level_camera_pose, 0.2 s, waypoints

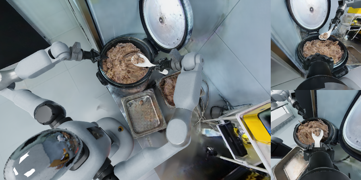R 110 878 407, -58 76 30, 53 7 84, 35. L -183 909 479, 78 59 20, 25 0 -97, 0. Camera 1219, 0 96 27, 100 0 0
R528719352442576530553507584035 L454727370578559520525500403000

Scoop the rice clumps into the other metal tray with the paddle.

R528719351442576530553507584000 L453727369578559520525500403000
